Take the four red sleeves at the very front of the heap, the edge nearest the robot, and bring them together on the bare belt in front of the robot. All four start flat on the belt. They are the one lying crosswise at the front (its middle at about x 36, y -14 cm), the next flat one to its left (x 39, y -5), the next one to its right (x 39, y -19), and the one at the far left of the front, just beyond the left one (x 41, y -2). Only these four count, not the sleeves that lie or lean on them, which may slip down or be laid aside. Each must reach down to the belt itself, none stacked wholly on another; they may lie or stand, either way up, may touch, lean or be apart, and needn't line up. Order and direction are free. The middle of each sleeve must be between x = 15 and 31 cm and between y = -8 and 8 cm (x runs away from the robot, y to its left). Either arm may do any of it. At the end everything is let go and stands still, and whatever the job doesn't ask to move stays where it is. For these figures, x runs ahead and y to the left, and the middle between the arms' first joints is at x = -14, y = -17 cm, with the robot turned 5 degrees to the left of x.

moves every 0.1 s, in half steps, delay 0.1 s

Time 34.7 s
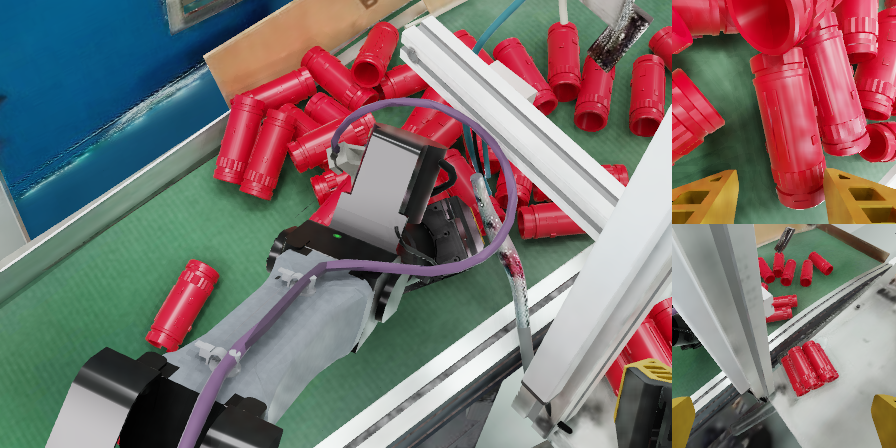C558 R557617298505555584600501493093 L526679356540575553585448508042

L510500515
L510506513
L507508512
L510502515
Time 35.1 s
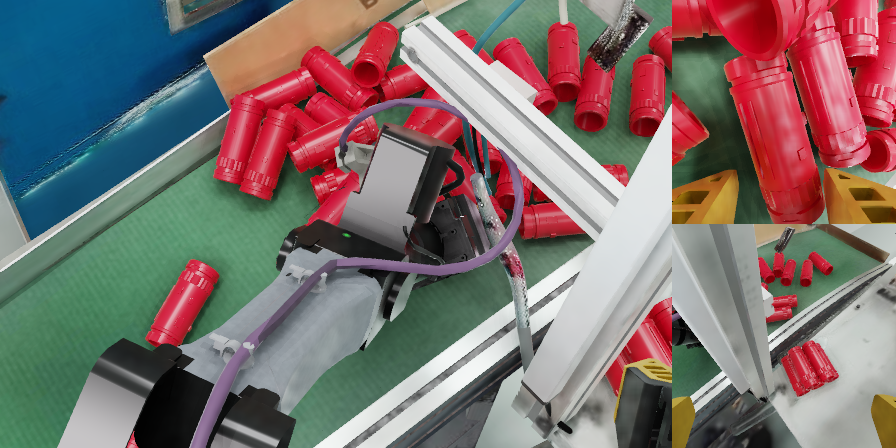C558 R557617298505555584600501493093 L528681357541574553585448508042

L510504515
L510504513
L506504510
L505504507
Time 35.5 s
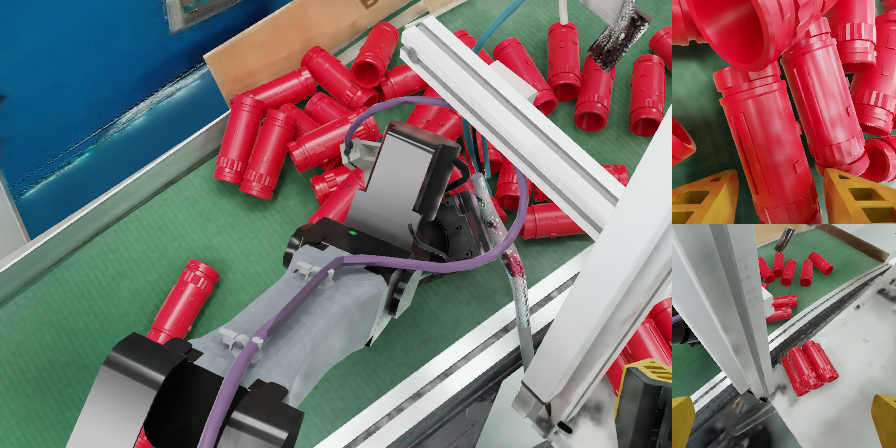C558 R557617298505555584600501493093 L528681358541574554585448507042

L504504505
L506504504
L506504504
L503504501
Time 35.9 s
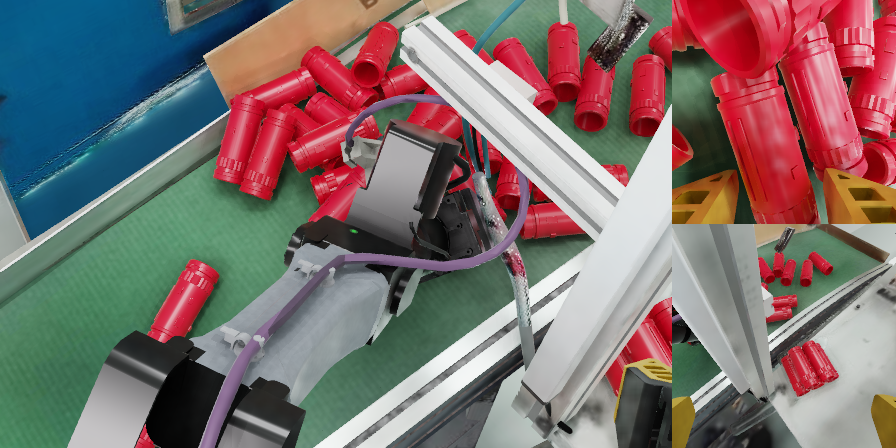C558 R557617298505555584600501493093 L529681359540573554585448507042

L503506497
L500506496
L500506496
L500506494
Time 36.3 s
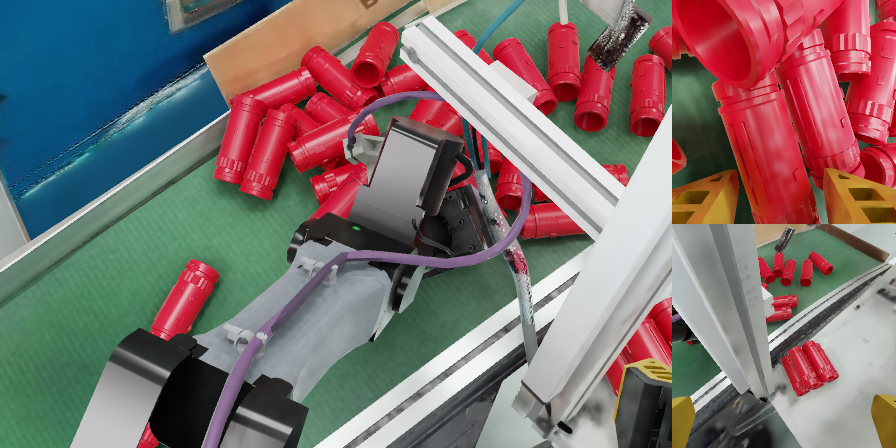C558 R557617298505555584600501493093 L529681360540573555585448507042

L500506494496502502476
L500506494496502502476
L497506493497502503484
L495508493497502503487
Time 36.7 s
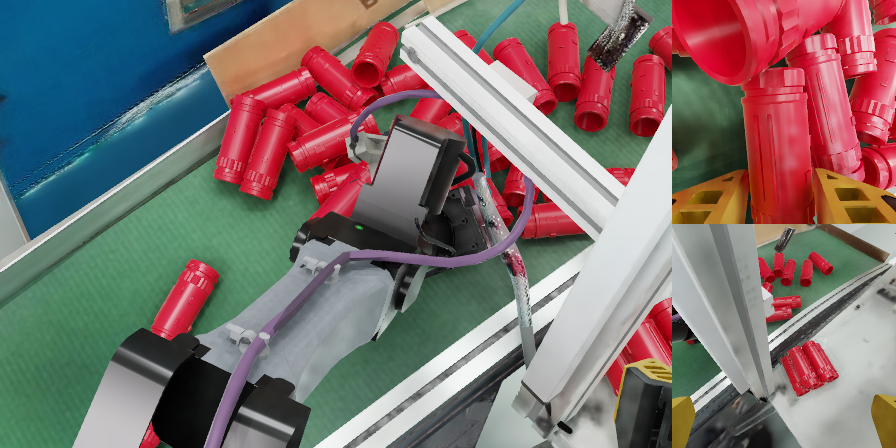C558 R557617298505555584600501493093 L530681360541573555585447507031

L495508493497502503487
L495508493497500503487
L495508493
L495508493
L495508493
L495508493
L496506495
L496506495
L496506495
L496506495
L496504495
L494490481497508503490
L494476464497514503490
L472458442497528510490
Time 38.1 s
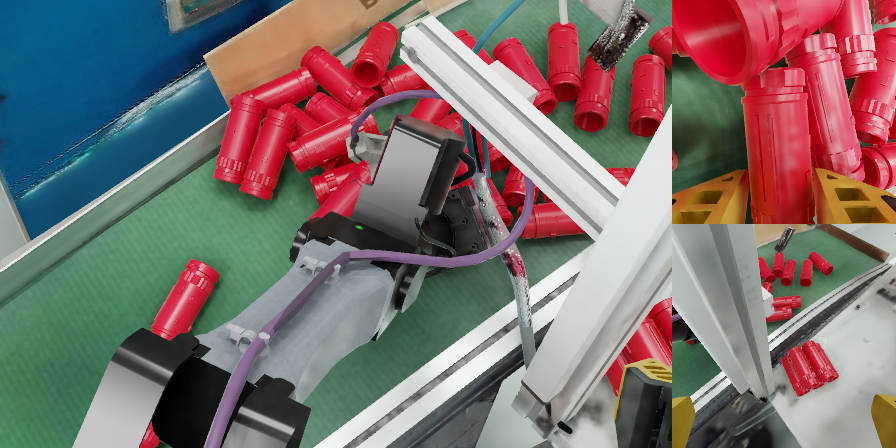C558 R557617298505555584600501493093 L530681359541573554585448506031

L451438427502538514490
L428416430508546520490
L414396442518550518490
L403394464526552515490
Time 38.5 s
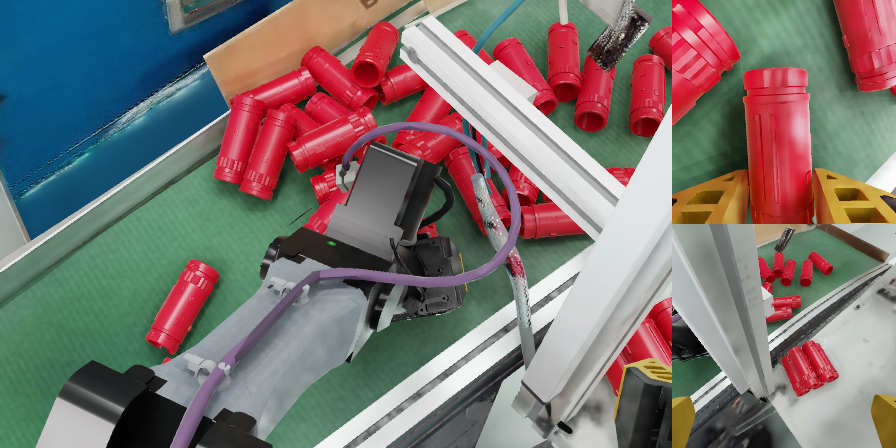C558 R557617298505555584600501493093 L520682345537584540592461495031

L401400473529554514490
L402442486529552512490
L402482492526550511490
L408502501523544508490
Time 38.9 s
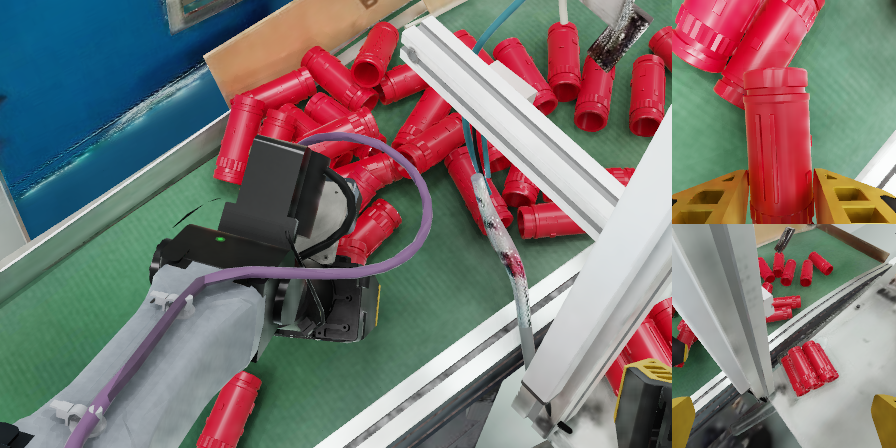C558 R557617298505555584600501493093 L499679337535588533592474470031

L409512509521536509490
L422520514518524508490
L434532514516516507490
L467524520515512500490
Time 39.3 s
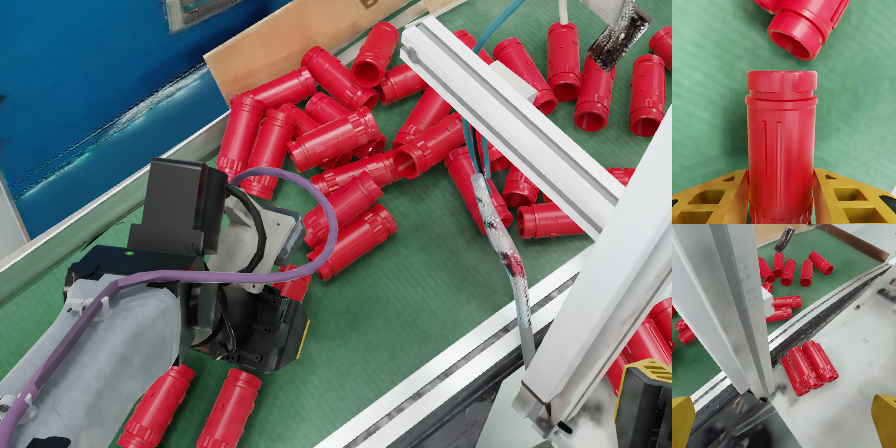C558 R557617298505555584600501493093 L486685334535589529588479458030

L486510529520508496490
L493496537522504495490
L497496536519502494490
L497494536520502496490
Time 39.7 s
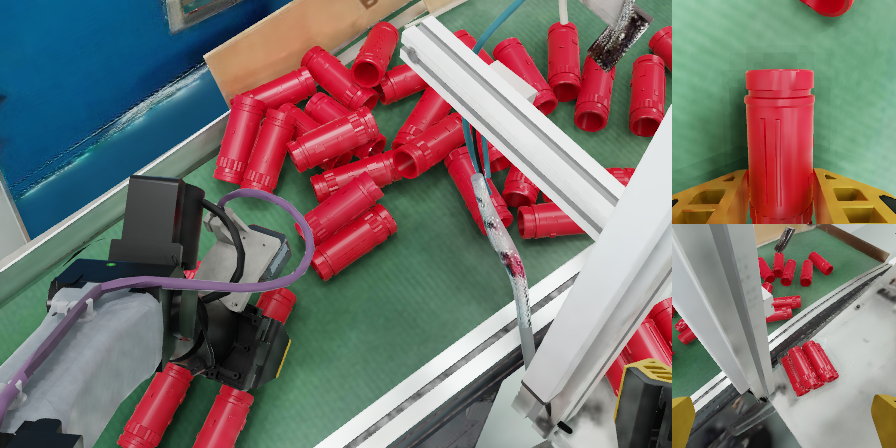C558 R557617298505555584600501493093 L484689332535590526587479455030

L497494536518500497490
L497494536518500497490
L497494536518500497490
L495494536518500497490
L497494536517498495490
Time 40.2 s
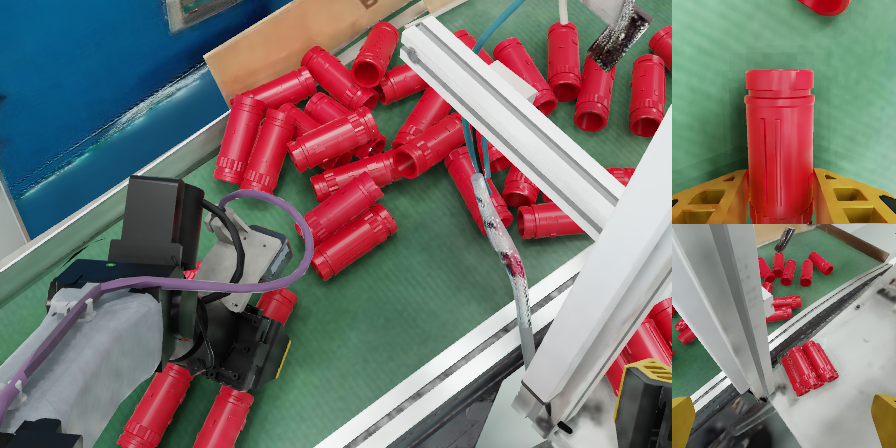C558 R557617298505555584600501493093 L484689332536590526586480454030

L495494536517498495520
L495494536517498495520
L497492536517498495514
L499482539520498496500
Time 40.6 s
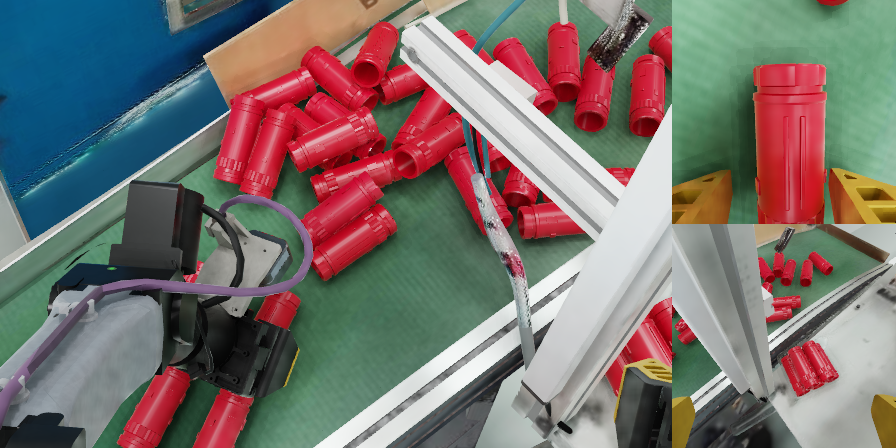C558 R557617298505555584600501493093 L484690333536589527586480453049

L498484533516498496500
L502484527514498497500
L500460517509498496500
L499434509507500497500
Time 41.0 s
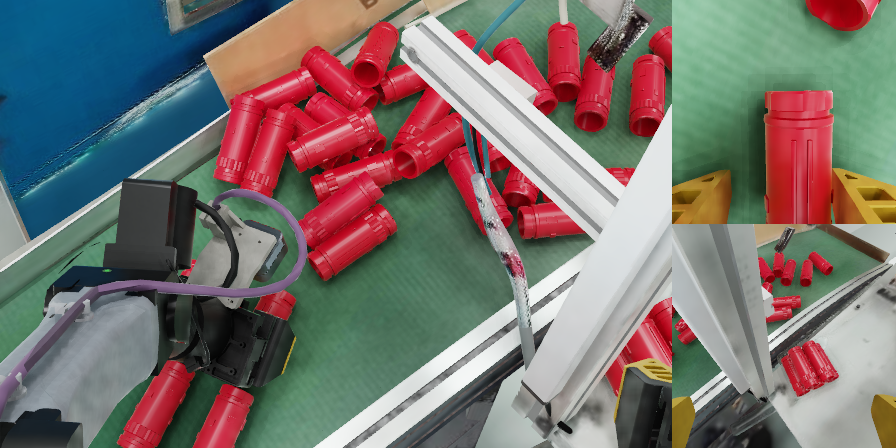C558 R557617298505555584600501493093 L483690335536588531586481453049

L493392492506496500500
L485350480509492501500
L474318457517482506500
L463316435522474511500
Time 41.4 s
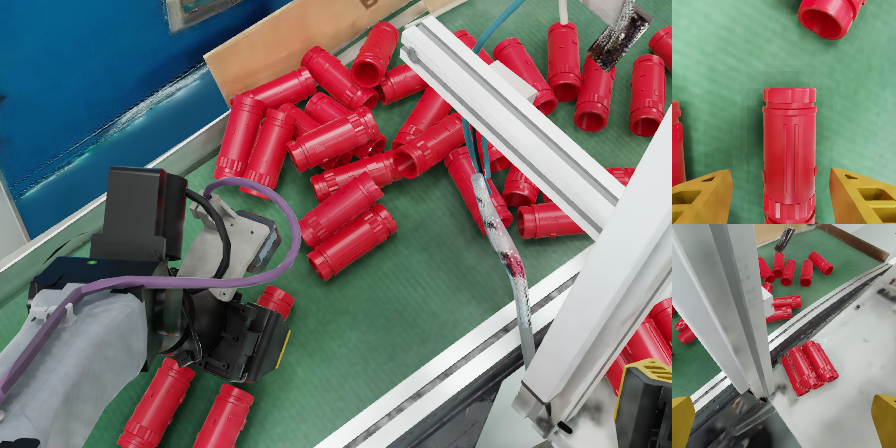C558 R557617298505555584600501493093 L482681334535588533587483454049

L455348415520466513500
L450392397512462513500
L455432404503464512500
L460448417502466510500
